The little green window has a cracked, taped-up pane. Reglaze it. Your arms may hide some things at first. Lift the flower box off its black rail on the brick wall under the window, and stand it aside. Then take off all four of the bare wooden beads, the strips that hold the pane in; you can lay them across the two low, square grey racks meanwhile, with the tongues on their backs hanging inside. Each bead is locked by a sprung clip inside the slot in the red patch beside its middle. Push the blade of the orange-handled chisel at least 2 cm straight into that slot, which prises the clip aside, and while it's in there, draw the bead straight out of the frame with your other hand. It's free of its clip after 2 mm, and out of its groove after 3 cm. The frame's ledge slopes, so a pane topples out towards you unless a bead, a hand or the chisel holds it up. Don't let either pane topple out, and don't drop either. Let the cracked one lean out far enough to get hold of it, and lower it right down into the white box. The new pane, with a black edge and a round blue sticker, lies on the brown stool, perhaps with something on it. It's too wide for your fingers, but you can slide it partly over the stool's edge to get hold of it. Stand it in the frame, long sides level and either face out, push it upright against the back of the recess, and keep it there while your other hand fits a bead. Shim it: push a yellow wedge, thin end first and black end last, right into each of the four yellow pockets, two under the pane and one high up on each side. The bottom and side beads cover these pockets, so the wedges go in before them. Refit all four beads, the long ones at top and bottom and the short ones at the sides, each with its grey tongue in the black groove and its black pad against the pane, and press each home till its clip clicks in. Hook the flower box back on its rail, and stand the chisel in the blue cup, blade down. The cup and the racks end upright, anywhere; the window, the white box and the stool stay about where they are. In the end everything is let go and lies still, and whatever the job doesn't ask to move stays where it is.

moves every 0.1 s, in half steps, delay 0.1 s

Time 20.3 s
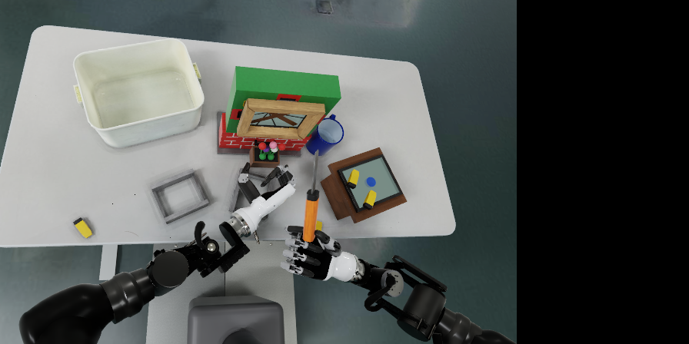C568 R549623268475419552416545529017e641633214 L540666312494543590600500507083e458631234

hold
hold
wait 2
L502506510
L501514518
L501514522500498500500
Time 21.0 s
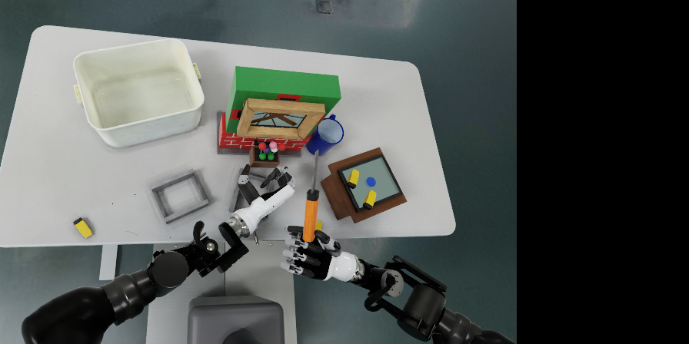C568 R549623268475419552416545529017e641633214 L540668312495544590600500506084e459632233

L501508516e516512495
L501506512e514512493
L502514504
L502508508
L502504510
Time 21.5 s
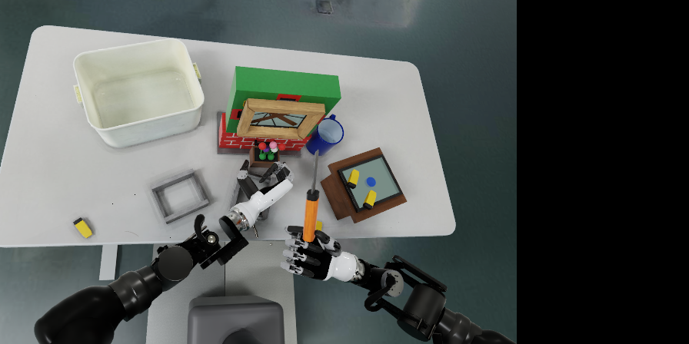C568 R549623268475419552416545529017e641633214 L540670316494544590600500507084e462634233

L500504510
L500504510
L500504508
L502500504
hold
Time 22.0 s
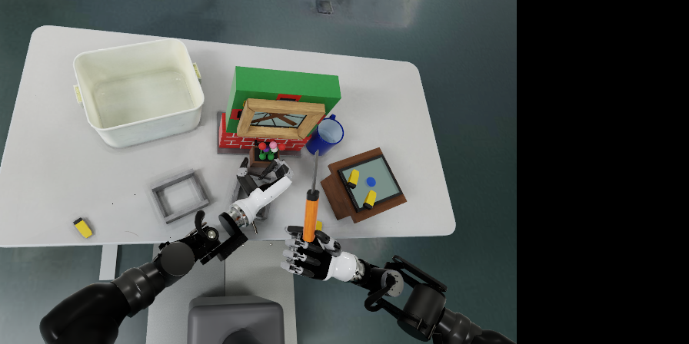C568 R549623268475419552416545529017e641633214 L540672318494544590600500507084e463634233

hold
hold
L500498502500500500460
L500500500500500500460
L500500500500500500460
L500500500500500500460
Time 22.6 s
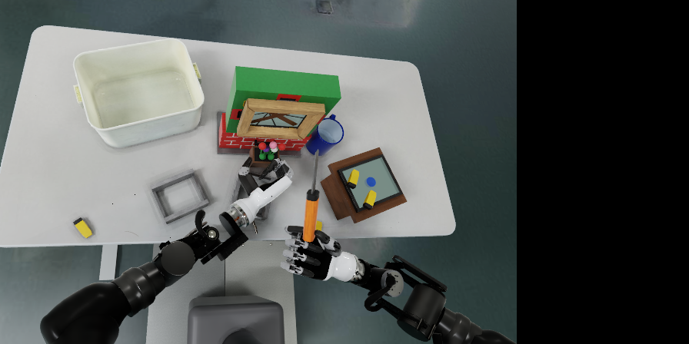C568 R549623268475419552416545529017e641633214 L540672318494544590600500507065e463634234

L500500500500500500460
L500500500500500500460
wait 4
L500490500498500500490
L500480502494500500490
L500474502494500500490
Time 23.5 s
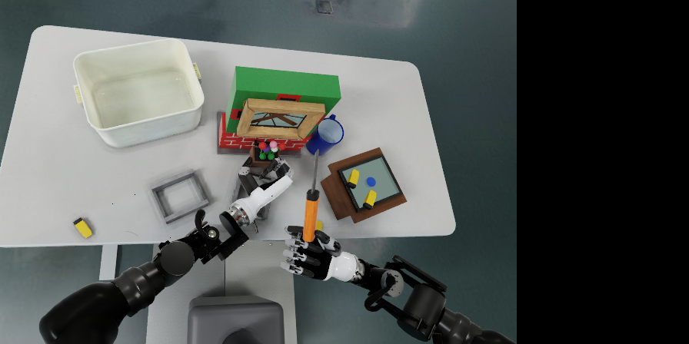C568 R549623268475419552416545529017e641633214 L540671318494546589600500507065e463634234

L498472504494500500490
L496474504494500500490
L496472506494500500490e496504490
R486508509486498507490 L493480476e487514465
R469514519471496517490 L490490444502500498490
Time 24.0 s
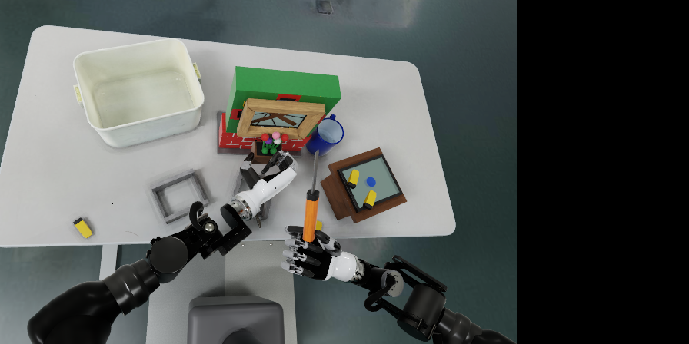C568 R548624269475419554415545528017e640633214 L540665317494551586600500507065e459632233

R463514516471496519490 L464500454510502496490
R467512515475496515490 L433514483514502495490
R471512513477496513490e475510519 L422520495516502497490
R473510513479496513490e477510519 L420518500510498500490
R473508515479498513490 L422514505506496502490
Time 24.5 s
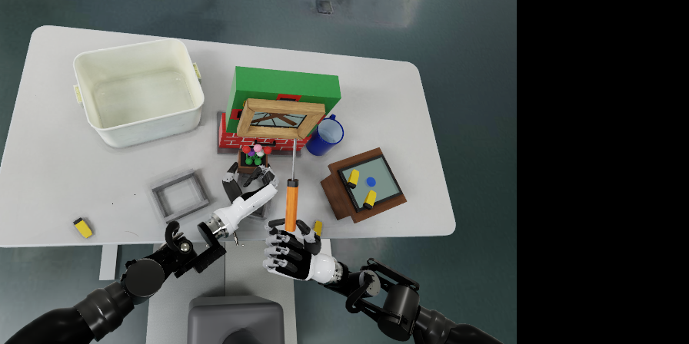C568 R541627273484431571409538516017e633638216 L529664311498541591600495504065e452632224

R473508515479498513490 L422510507506496502490e473490473
R471510513477496513490 L423510511502492504490e477492475
R471512513477496513490 L423512513496488506490
R472510511479496513490 L425506515496488506490
R471510513477498513490e473506517 L427502513498488506490
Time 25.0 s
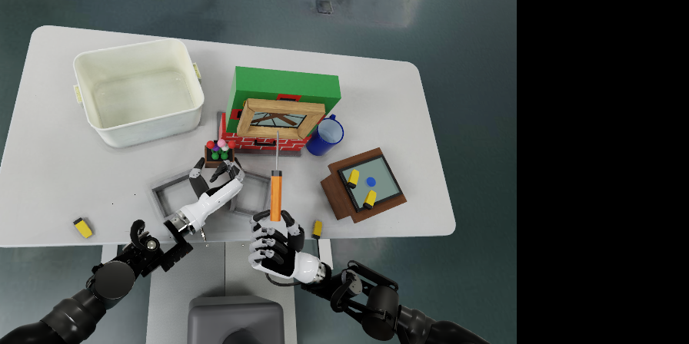C568 R535629277489445583405529507017e626641218 L510666314491540591599497511065e445629219

R469510513477498513490e475504519 L425504511496488506490
R469508513479496513490 L426504509496488506490
R471508513477498513490 L426506501496490504490
R469508513477498513490 L426508493496490502490e483492467
R471510513477498513490 L422510491496490504490e486494463
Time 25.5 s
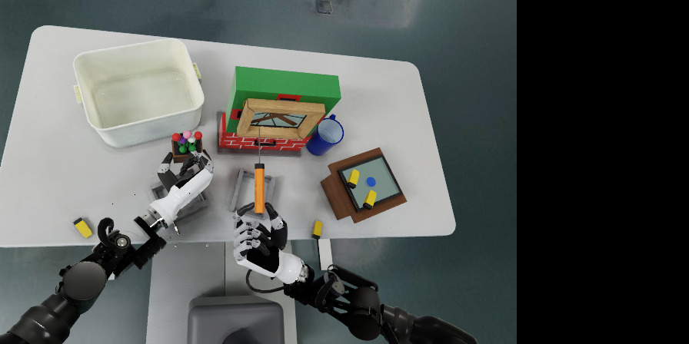C568 R529632281493462592402518501017e619643220 L492666316481542589598500521065e439625216

R471508513477498513490e473502517 L427518479494492502490
R471510515477498513490e475500521 L427516475494492500490
R471506515481498511490 L427514475496492498490
R482502507490498508490 L427512475496490498490
R492500500 L425512475494488498490e494496458
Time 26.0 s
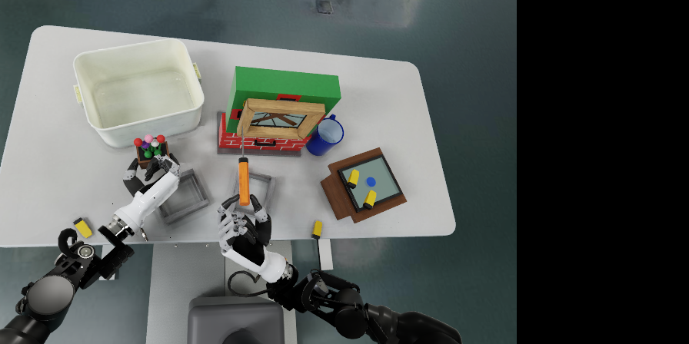C568 R523634285496479598400507497017e612644222 L474668312475545586596500528065e435622208

L427510473494490498490e498500456
Re505492518 L433520467490488498490
Re507492522 L439514475492488498490
L447506484494490500490
L460504488496492500490e505504476
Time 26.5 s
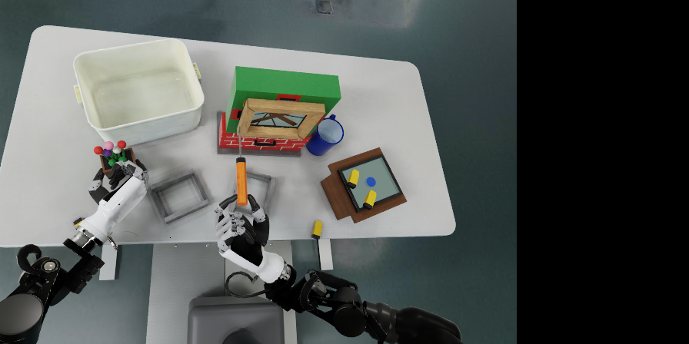C568 R522634285495479598400506497017e612643224 L457670306468550580593499538065e434620200

L480514493e515520483
L500532492
Re505492520 L502528496
Re505490520 L500518502
L500514502
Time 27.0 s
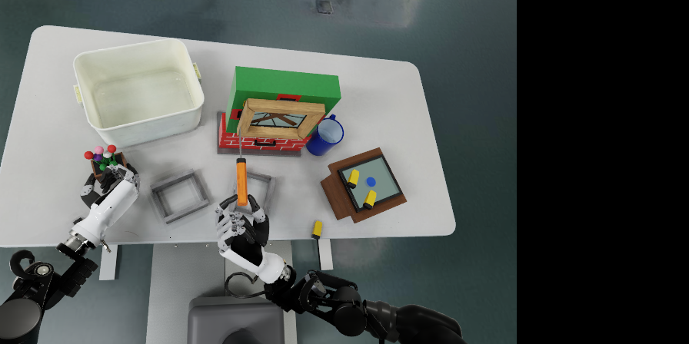C568 R522635285495480598400506497017e612643226 L453674305465551579592500540065e436623198

L502510502
L502510500e512514497
L502506500e510512496
L502512498
Re503492516 L500512498
